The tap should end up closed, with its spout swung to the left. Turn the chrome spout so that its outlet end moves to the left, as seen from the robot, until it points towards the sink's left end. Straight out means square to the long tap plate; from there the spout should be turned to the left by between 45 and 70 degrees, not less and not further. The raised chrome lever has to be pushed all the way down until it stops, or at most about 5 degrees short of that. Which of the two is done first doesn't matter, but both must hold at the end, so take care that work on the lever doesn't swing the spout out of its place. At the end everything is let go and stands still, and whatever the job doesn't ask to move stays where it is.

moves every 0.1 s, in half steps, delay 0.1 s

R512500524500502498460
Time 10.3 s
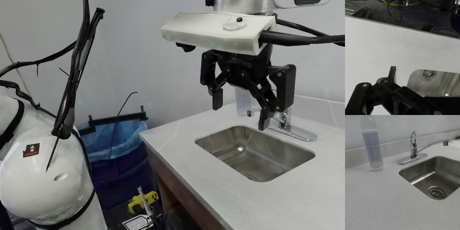C519 R521539338495597523438478575088e407469308

R525502549499502496460
R535502575501504494460
R542504590501506492460
R545504596501506492460
R533504572501506496460
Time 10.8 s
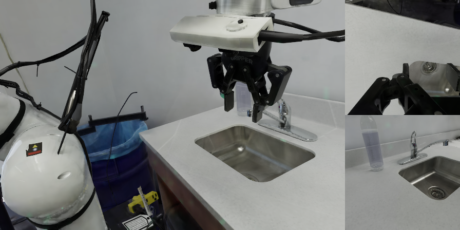C519 R526539347499597523437481575051e409467309

R533502572501506496469
R537500573501506496479
R543498584503508493488
R537496571501506496500
R539496572501506496500
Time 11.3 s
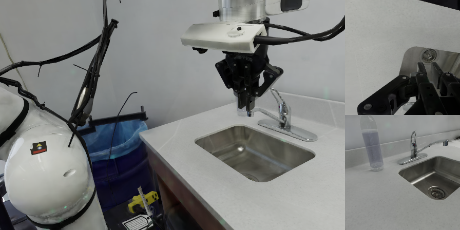C519 R533541362504597523438484577015e416464312

R544492578501506494500
R549492587501508494500
R541492572501506496500
R543494576501506496500
R548494579501506496500
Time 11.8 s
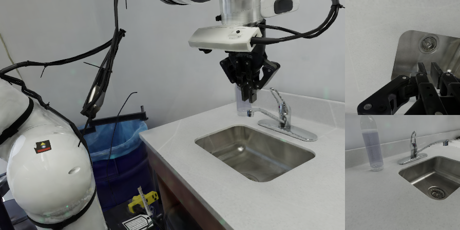C519 R539541375509597523439487578015e422461316

R552494589501506494500
R543494574501506496500
R544496578501506496500
R546496579501506496500
R550494589501508494500
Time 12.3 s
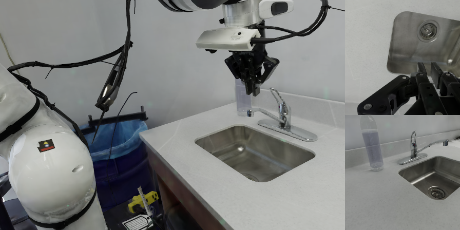C519 R546541388514596523440490579015e430459322

R543494576501506496500
R544496580501506496500
R548496581501506496500
R552496590501506494500
R543496576501506496500
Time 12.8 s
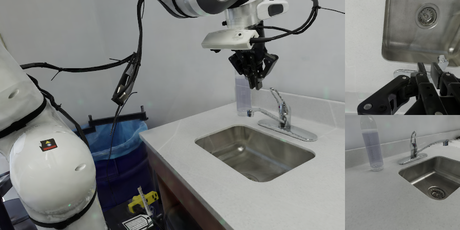C519 R552541402520595523442492581015e437458328

R544498580501506496500
R548498581501506494500
R554496590501506494500
R545498573499506494500
R548500577497506494500
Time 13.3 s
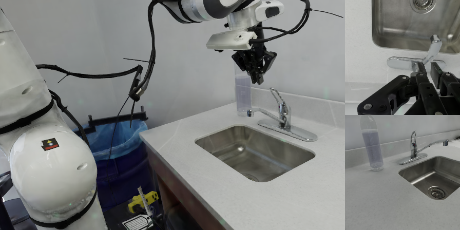C519 R558541415523594524443493582015e444458335

R552500578497506492500
R556498588499506492500
R547498573499506494500
R550500577499506494500
R552498580499506492500
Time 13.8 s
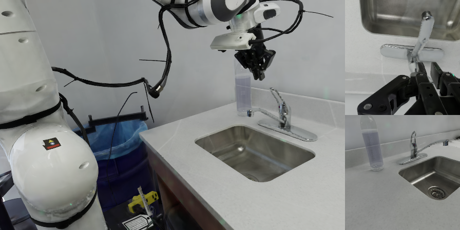C519 R565542429528593524445495583015e453460344

R555498586498506490500
R547498571499504492500
R544500566499504494500
R540498558499504494500
R537496552499506494500
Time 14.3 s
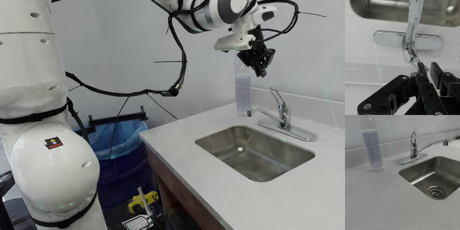C519 R571542441532592523446498584015e460463351

R535496549499504496500
R529498542
R526498534497504496500
R523498528
R519498527
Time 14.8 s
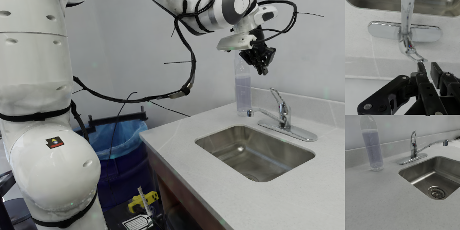C519 R575542447534591523447499585015e463465355

R519498525
R519498525
R516498522498504498500
R513498516
R510498510
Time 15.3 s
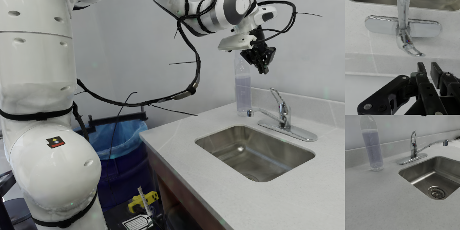C519 R576542451536591523448499585015e465466357

R507498507
R507498505
R507498505
R507498503
R507498503
R507498503
R507498503
R507498503
R505500503
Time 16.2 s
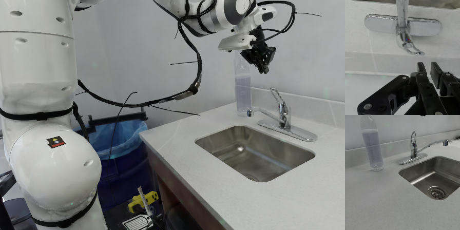C519 R577542451536590523448499586015e466467358

hold
hold
hold
hold
hold
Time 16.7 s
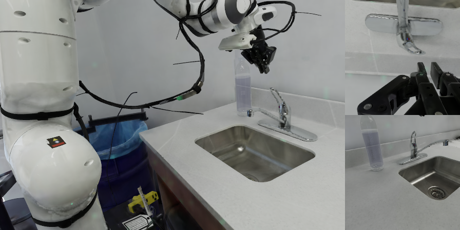C519 R578542452536591521449500586015e467468359

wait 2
R515512507
R533526517
R552542530
R566556539
R570556541
R568564543
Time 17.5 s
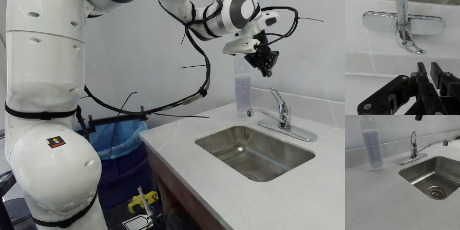C519 R583549456535591520449501586015e472472364

R566566543
R550564532
R536560522
R516536499506500497500
R501514482506500497500
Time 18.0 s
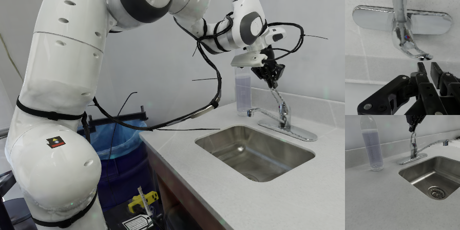C519 R589562461535592519449501586015e479479370

R487500462506500497500
R472498446
R462504433
R454512423
R452520419
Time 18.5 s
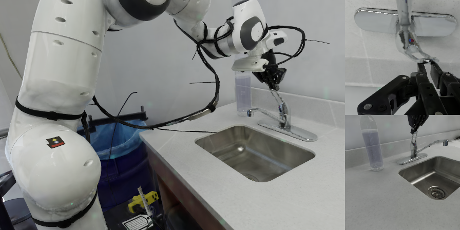C519 R588563456537591520450501587015e478477368

R454524421
R458522432
R463522439
R469520449
R472518454
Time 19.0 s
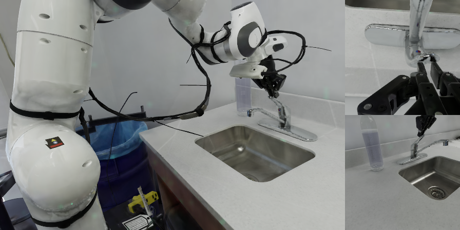C519 R584566448536591520451500587015e474473364

R474518458
R475516464
R476518468
R477520472
R477522473
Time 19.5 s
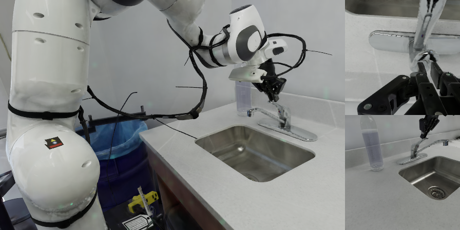C519 R583568445537591520451501587015e473472363

R480520477
R480518477
R480518477
R480518477
R480518477
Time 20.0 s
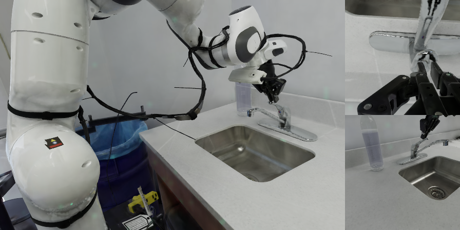C519 R583568445537591521451500587015e473471362

R480518477
R480518477
R480518477
R481502475
R485484472
R476470453500494502500
R469456436500494502500
R453460415500492502500
R436472401500492502500
R433486408502492502500
R432514410502492502500
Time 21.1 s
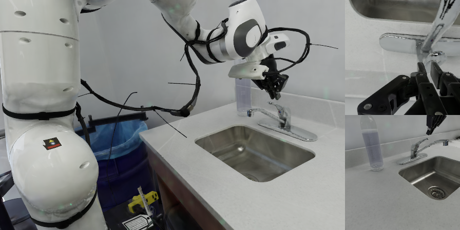C519 R579563435536591520449501586015e468467356

R435534416504492501500
R447536430504492499500
R445544453504496497500
R439548476
R434534505504508497500
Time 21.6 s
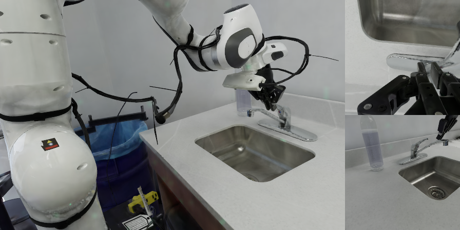C519 R572570427534592520447501585015e464464352

R428520531504516497500
R430502555506528497500
R431494569506534497500
R446494552506528497500
R457494556504530499500
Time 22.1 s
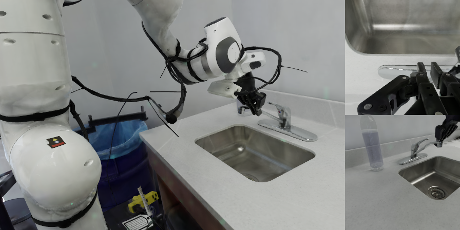C519 R561575437538591516460501592015e462464354

R468492562502534500500
R478492561502532500500
R487496577502532500500
R495500588502536500500
R502502581502532498500
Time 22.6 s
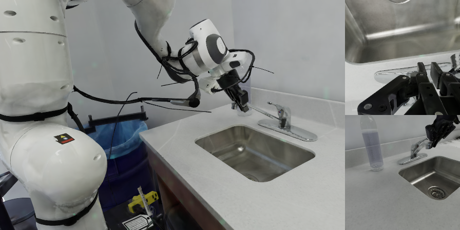C519 R555573447541591507480501598015e462466360

R509502590502532498500
R516502595502534498500
R517502576502528498500
R523504577502526498500
R529504576502528500500
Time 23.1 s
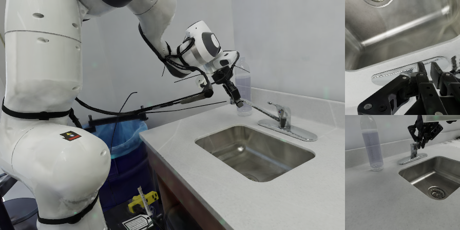C519 R555573460542591500499501600015e464471369

R530504568502524500500
R529504562502520500500
R516494536502514502500
R504484511502508502500
R489454494
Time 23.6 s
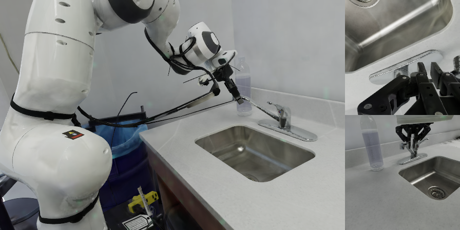C519 R559573469543590493513501599015e467477377

R477426482
R463400476
R452384470
R450390470501498506540
R453406472501496508540
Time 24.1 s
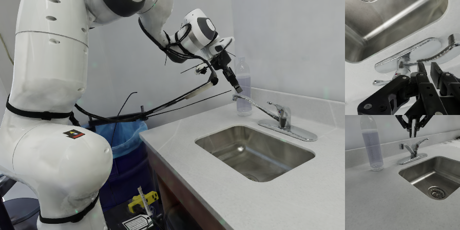C519 R557556467545589493515500599018e464474374

R462444478501494508540
R471478483501494508540
R478502488499494508540
R478512490499494508540
R478512490499494508534
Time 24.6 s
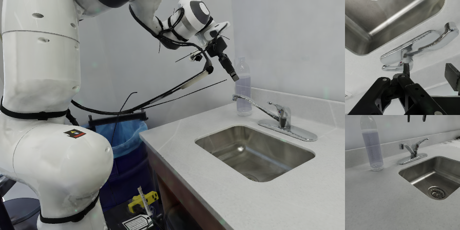C519 R554548465545589493516500599063e461470370

R480512491499494508525
R480510491499494508515
R481510493501494508507
R481510493501494508500
R481510493501494508500
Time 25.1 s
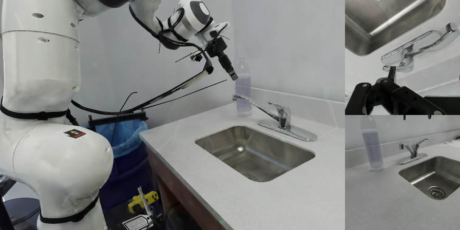C519 R554548465544589493516500599088e461470370

R481510493501494508500
R481510493501494508500
R481510493501494508500
R485506493501494506500
R489502494
R493498495
R495496497
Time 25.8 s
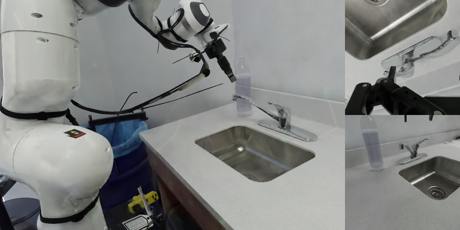C519 R552550464541591493514501599088e461470369

hold
hold
hold
hold
hold
hold
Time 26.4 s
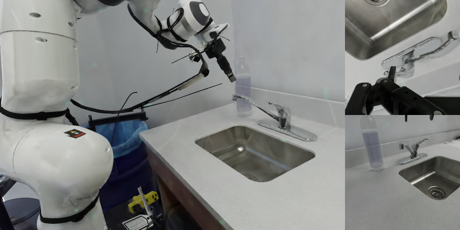C519 R552549464541591494514500599088e460469368

hold
hold
hold
hold
hold
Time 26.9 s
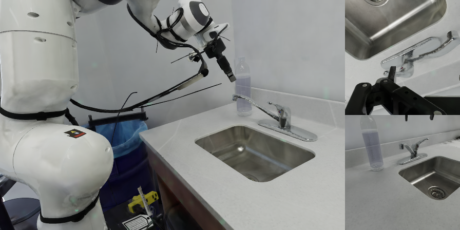C519 R552549464542591495513500599088e460469368

hold
hold
hold
hold
hold
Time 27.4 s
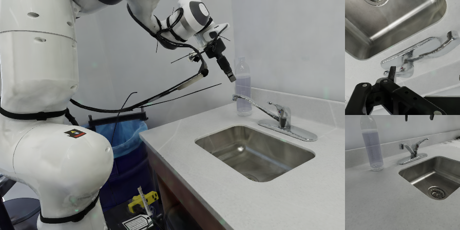C519 R552549464542591495513500599088e460469368

hold
hold
hold
hold
hold
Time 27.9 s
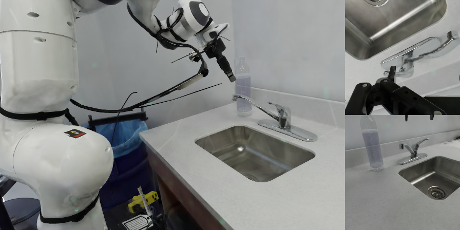C519 R552549464542591495513500599088e460469368

done
